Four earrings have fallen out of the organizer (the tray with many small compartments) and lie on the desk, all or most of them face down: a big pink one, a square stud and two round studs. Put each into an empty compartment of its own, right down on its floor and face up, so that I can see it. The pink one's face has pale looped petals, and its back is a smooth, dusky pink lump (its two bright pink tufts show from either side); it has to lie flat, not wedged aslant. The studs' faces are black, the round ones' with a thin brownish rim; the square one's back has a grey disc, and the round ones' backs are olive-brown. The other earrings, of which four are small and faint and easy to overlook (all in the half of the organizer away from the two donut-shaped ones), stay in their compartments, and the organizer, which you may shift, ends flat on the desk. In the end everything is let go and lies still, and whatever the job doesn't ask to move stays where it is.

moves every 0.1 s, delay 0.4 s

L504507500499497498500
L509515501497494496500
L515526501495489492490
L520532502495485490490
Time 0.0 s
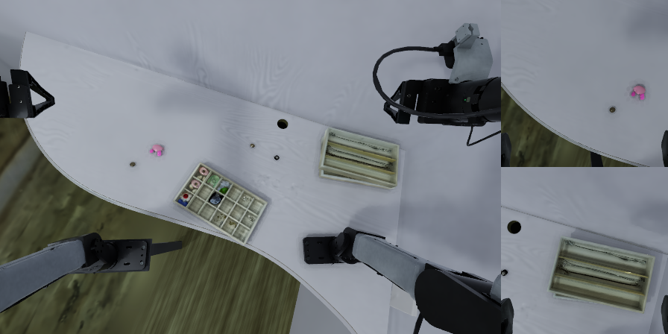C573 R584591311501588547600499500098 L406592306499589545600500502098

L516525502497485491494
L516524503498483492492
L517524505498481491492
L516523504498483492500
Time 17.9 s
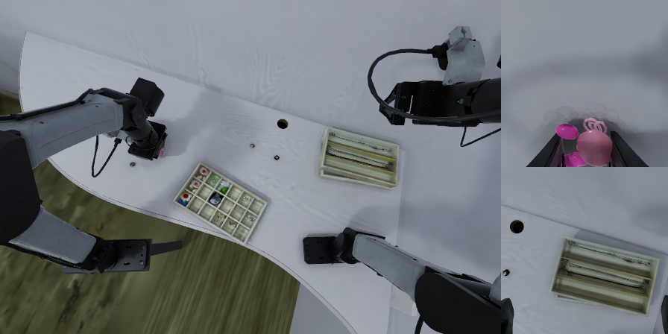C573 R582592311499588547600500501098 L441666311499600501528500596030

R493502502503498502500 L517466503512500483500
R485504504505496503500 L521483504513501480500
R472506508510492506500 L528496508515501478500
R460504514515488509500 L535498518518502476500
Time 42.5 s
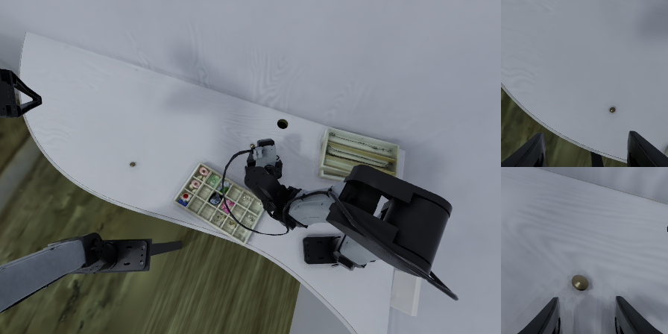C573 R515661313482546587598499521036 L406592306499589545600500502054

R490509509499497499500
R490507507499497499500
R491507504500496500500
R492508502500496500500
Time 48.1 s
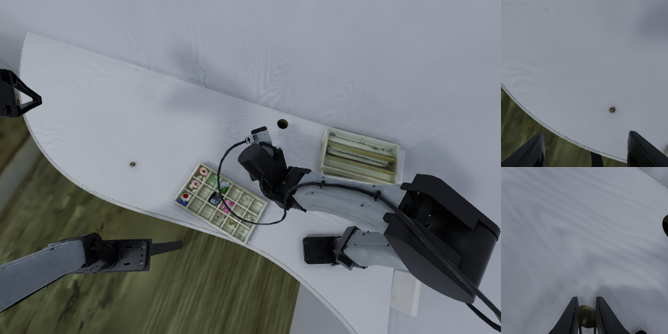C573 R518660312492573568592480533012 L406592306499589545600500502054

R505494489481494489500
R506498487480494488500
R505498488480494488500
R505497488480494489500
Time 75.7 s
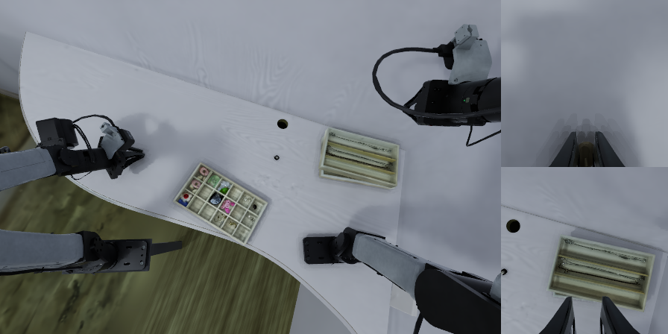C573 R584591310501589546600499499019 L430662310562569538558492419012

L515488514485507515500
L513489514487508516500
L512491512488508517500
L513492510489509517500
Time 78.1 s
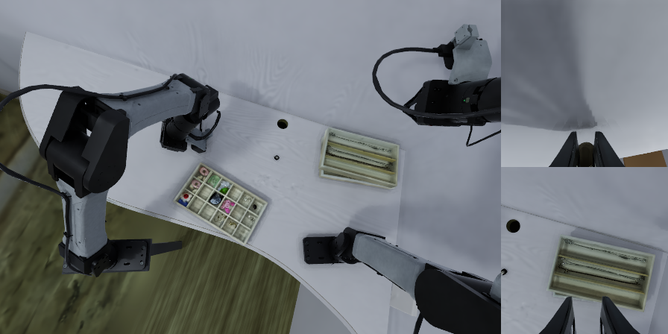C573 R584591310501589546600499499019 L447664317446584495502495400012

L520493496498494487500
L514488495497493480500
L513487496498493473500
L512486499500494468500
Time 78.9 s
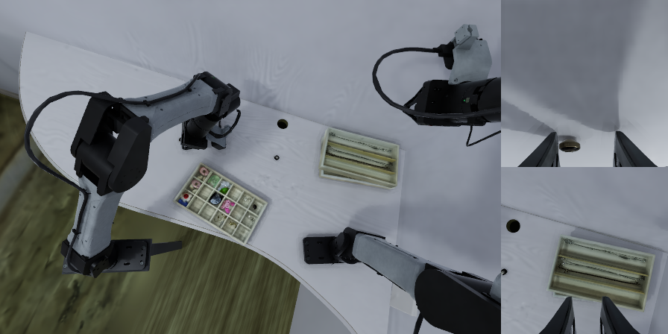C573 R584591310501589546600499499019 L460664318454588494504496400037

L519493514508502475506
L515492511508502477500
L513489513508502477500
L513488514509502478500
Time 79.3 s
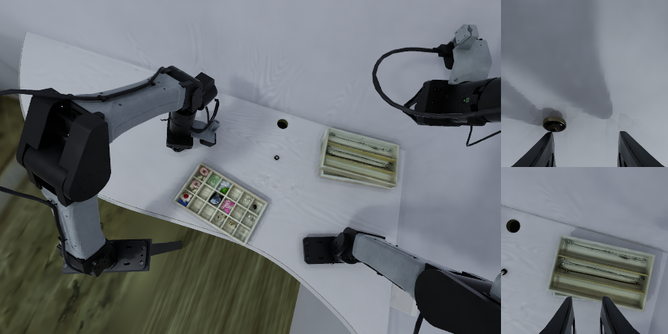C573 R584591310501589546600499499019 L456663317473596492507494400043

L516488514508501481500
L518488513507501484500
L520488514507501486500
L519488512506501487500
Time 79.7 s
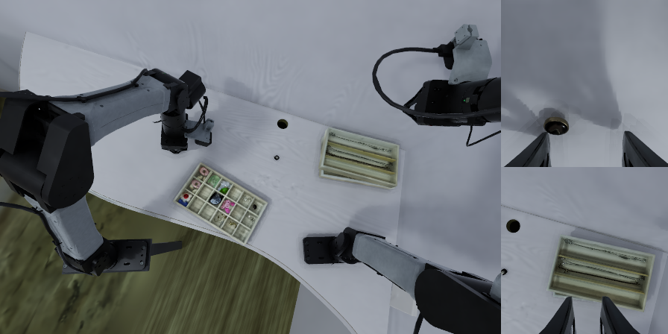C573 R584591310501589546600499499019 L454664316484598494505494400048

L518488511506501488500
L517488510505500488500
L515489509505500490500
L511493506503500492500
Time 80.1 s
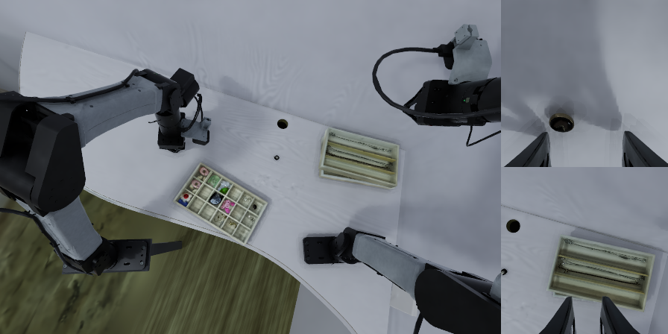C573 R584591310501589546600499499019 L454664317489599495505496400048

L507497503501500495500
L503500501
hold
hold
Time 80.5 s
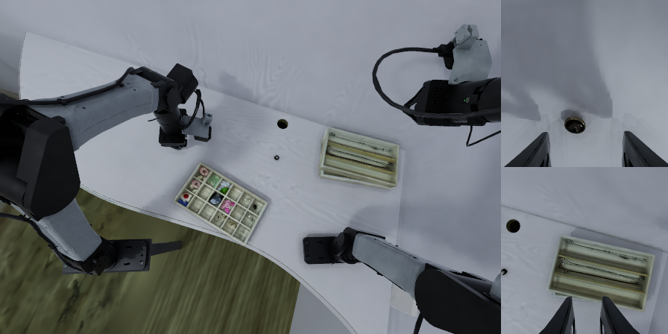C573 R584591310501589546600499499019 L457661319496600500504500400048

hold
hold
L497505502
L495508503
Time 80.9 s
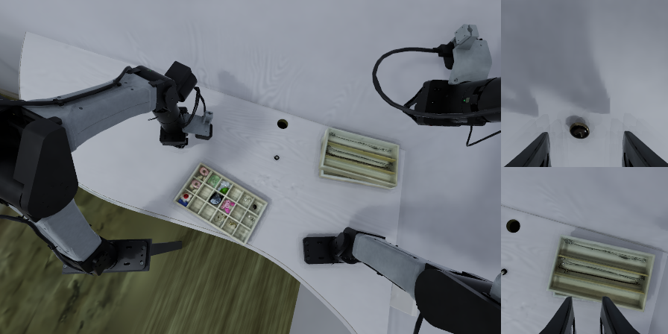C573 R584591310501589546600499499019 L459661320500600500504500400048

L494510504
L495510502
L496513500498500502495
L498516498498501502495
L498518497498501502494
L497519496497500502494
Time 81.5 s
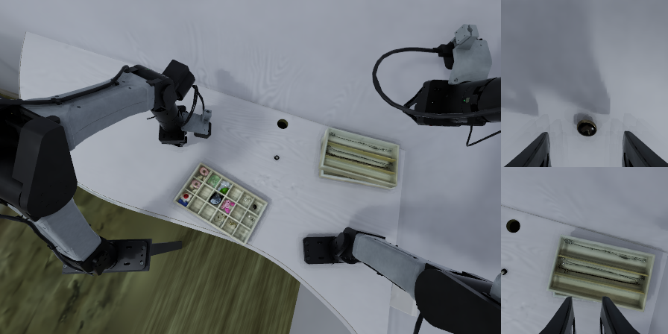C573 R584591310501589546600499499019 L458661321501600501504501400048

L497519496497500502494
L498516497497500502494
L498514497497500502494
L498513497497500502494
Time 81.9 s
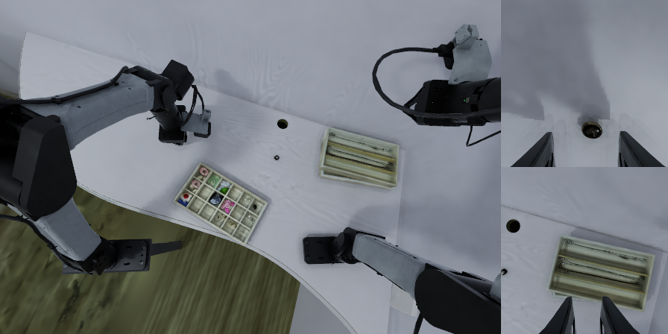C573 R584591310501589546600499499019 L458662322501600502504502400041

L498512497497500502494
L498512497497500502494
L498512497497500502494
L498510497498500502494
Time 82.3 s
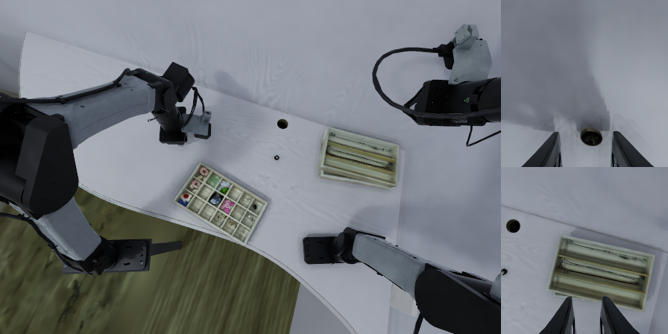C573 R584591310501589546600499499019 L458663322501600502504502400033

L498505498499500501494
L498502498499500501494
L499502498499500501494
L498502498499500501494
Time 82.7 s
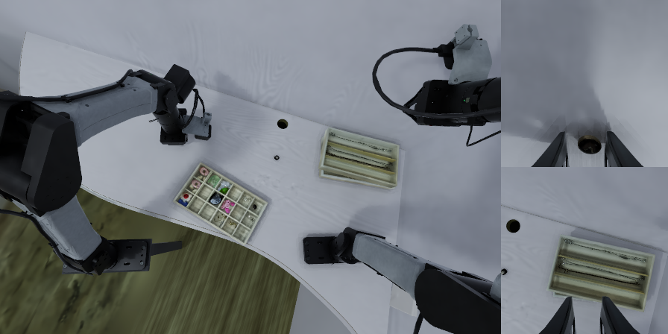C573 R584591310501589546600499499019 L457665321500600500504500400025

L499502498499500501494
L499502498499500501494
L499502498499500501495
L499502498499500501495
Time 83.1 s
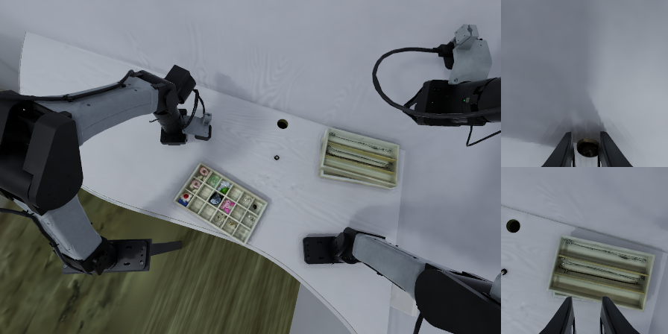C573 R584591310501589546600499499019 L457666321500600500504500400017

L499502498499500501495
L499502498499500501495
L499502498499500501507
L499502498
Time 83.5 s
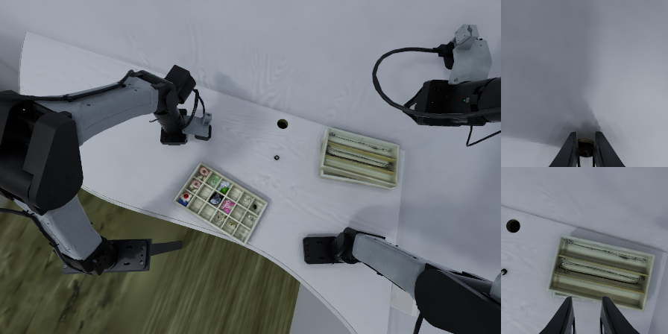C573 R584591310501589546600499499019 L457666321500600500504500400012

L499502498
L499502498
L499502498
L499502498
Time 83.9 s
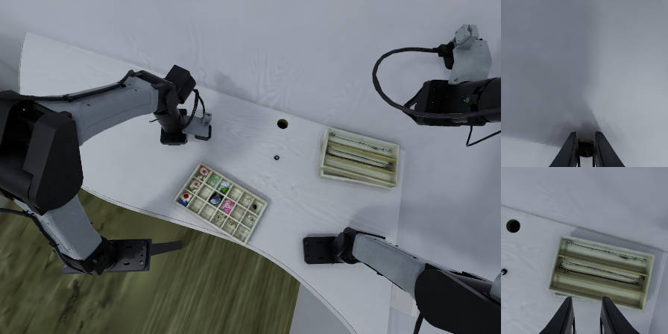C573 R584591310501589546600499499019 L457666321500600500504500400012

L499502498
L499502498
L500493496500501501500
L501485495500503501500
L506472484499508501500
L511459473499513501500
L518458464501516500500
L523461461503517498500
L521471460503515498500
L520479461502514499500
L520482462502514499500
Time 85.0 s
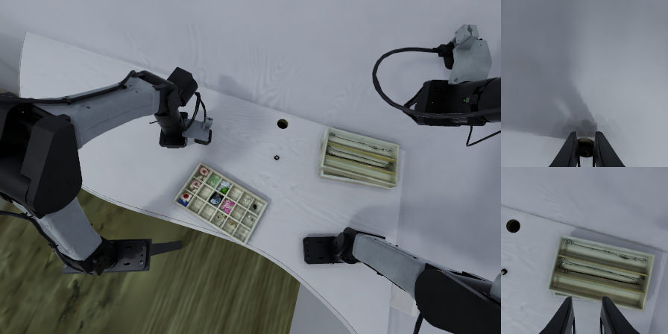C573 R584591310501589546600499499019 L458663317498600497497497400012

L521481463503513498500
L522481463503513497500
L521481465503513497500
L520483468503511497500
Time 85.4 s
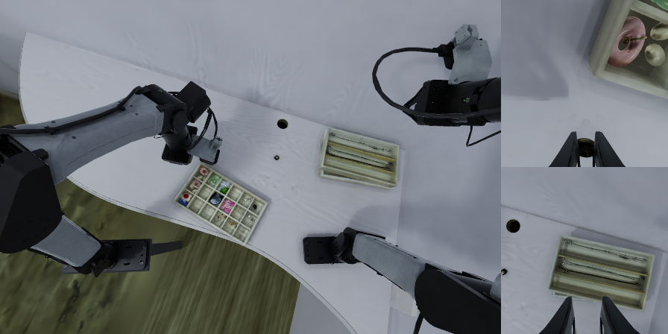C573 R584591310501589546600499499019 L465657303497600497480497402012

L514485477503507497500
L511488481502506497500
L510490484502505497500
L510492485503505497500
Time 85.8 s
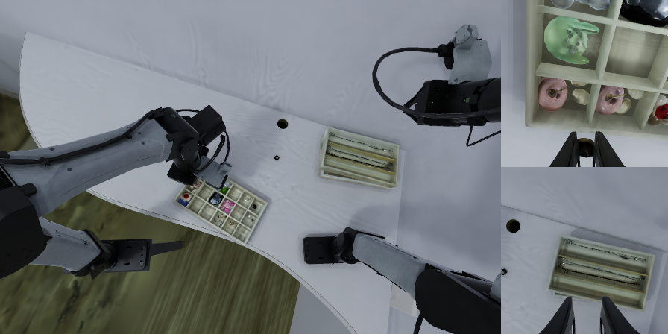C573 R584591310501589546600499499019 L471655290497600498464497407012

L510491489503504496500
L509492495503503495500
L509493500504501495500
L509495501504501495500
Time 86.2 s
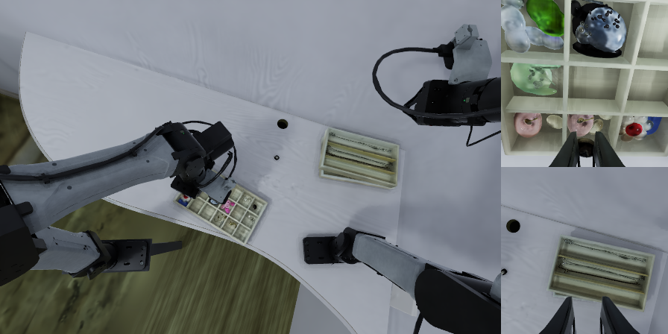C573 R584591310501589546600499499019 L474656283496600497456496410012

L509497500504502495500
L509498500504502495500
L509498500503502495500
L509496501503502495500
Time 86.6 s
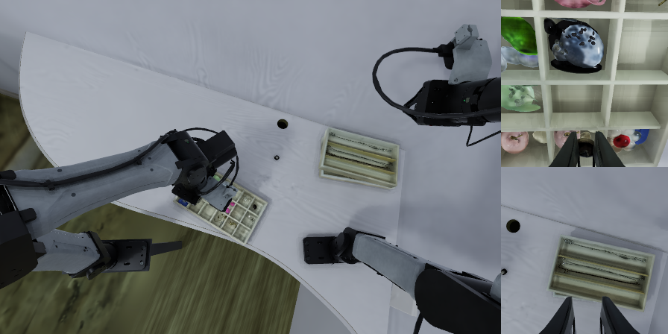C573 R584591310501589546600499499019 L474657280495600497453495412012

L509494502503501495500
L508493502503501496500
L507492502503501496500
L507492501503501496500
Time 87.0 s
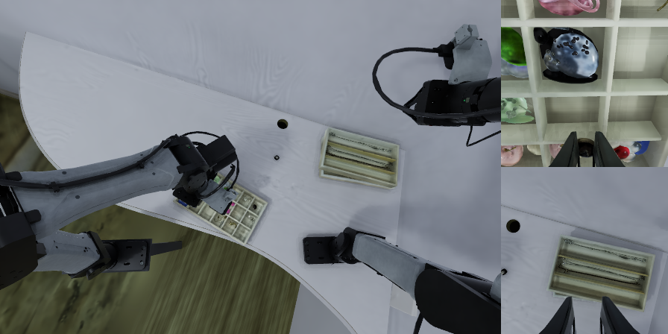C573 R584591310501589546600499499019 L475659279496600497452496413012

L507492501503501496500
L506492501502501497500
L504493502502500497500
L503494502
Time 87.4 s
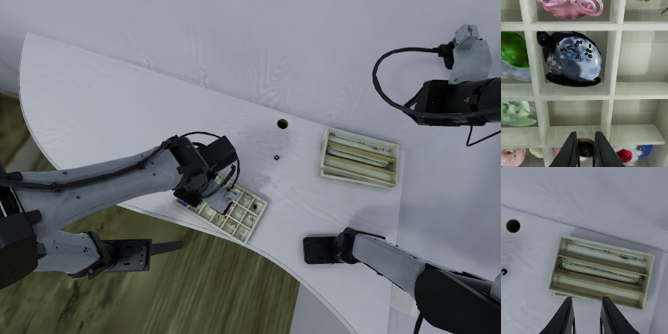C573 R584591310501589546600499499019 L475659280496600498451497413012

L502496502
L501498501
hold
hold
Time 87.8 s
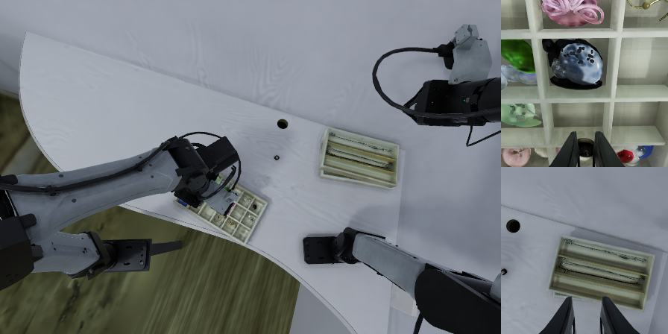C573 R584591310501589546600499499019 L476658279498600499451499413012

L505502500
L508505500500502500500
L508508500
L506511500
L504514501
L502516500
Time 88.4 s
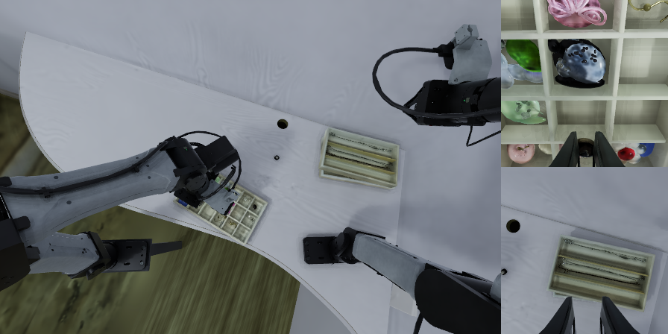C573 R584591310501589546600499499019 L477658280500600500450500413012

L500514499
L498515498498500502500
L497516497498500503500
L497516496498500503500
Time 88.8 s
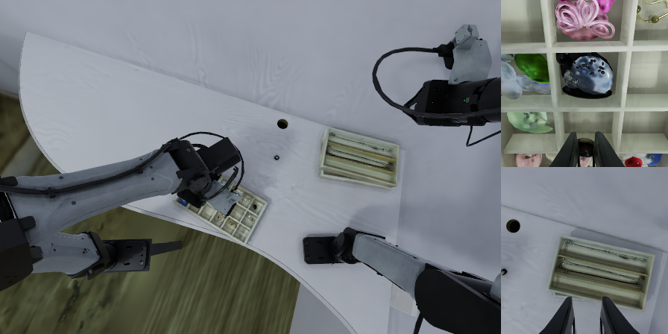C573 R584591310501589546600499499019 L479659280501600502449502414012

L496516496498500503500
L496515496498500503500
L497513497498500503514
L497512497498500503507
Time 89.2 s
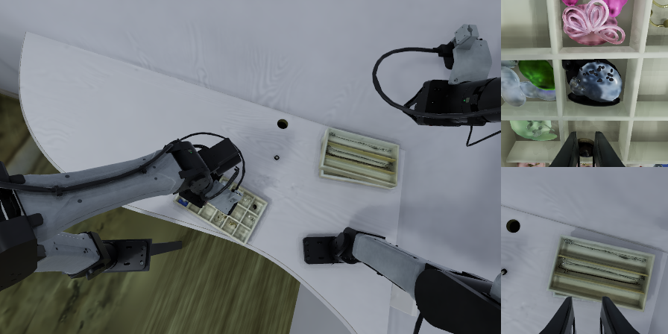C573 R584591310501589546600499499019 L480660281502600502449503414012

L497511497498500503500
L496510497498500503500
L496510496498500503500
L496510496498500503500
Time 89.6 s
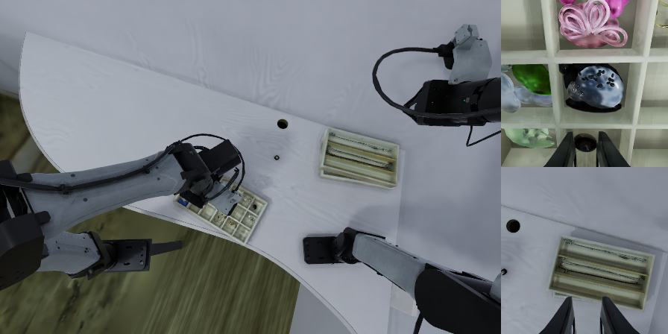C573 R584591310501589546600499499019 L479662280502600502449503414019

L496508496498500503500
L497505498
L498503498
L498503498
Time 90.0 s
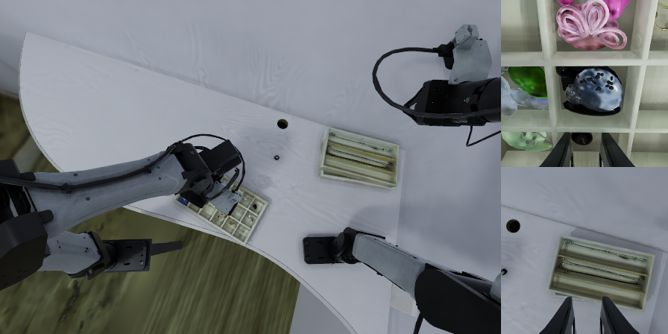C573 R584591310501589546600499499019 L479663280502600502449502414020

L498502498
L499499499
L499498499
L499498499
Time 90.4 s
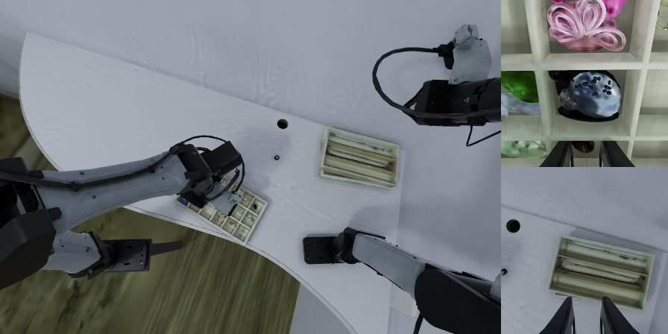C573 R584591310501589546600499499019 L479664280500600501449501414020

L499498499
L499498499
L499498499
hold
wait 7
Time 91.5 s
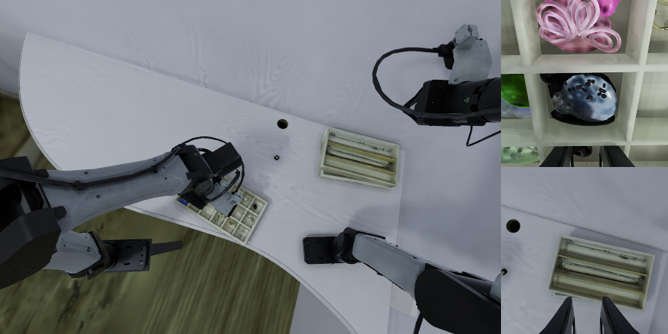C573 R584591310501589546600499499019 L479665280499600500449500414020

hold
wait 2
L501500502
hold
hold
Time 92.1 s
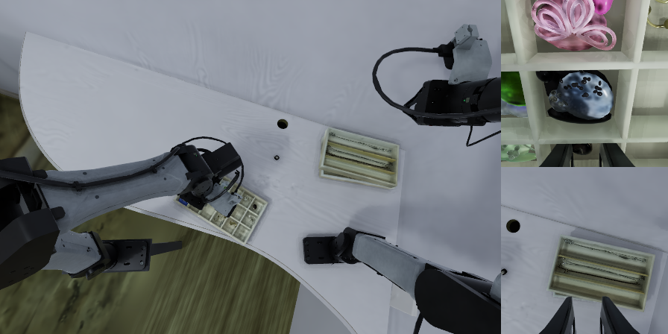C573 R584591310501589546600499499019 L478664279499600500449499414020

hold
L501494501
L501488501
L501479501
L502473502
L503469502
L502468502
L511475507503495496500
L520482514506489492500
L529488519509484488500
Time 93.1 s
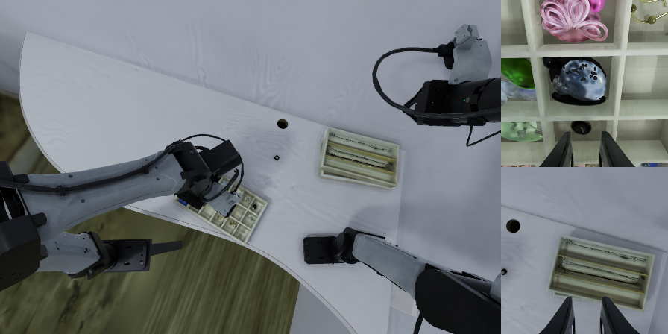C573 R584591310501589546600499499019 L478659279499600500449500414020

L536490524511481485500
L541489527513479482500
L543489530513479480500
L543490531513478478500
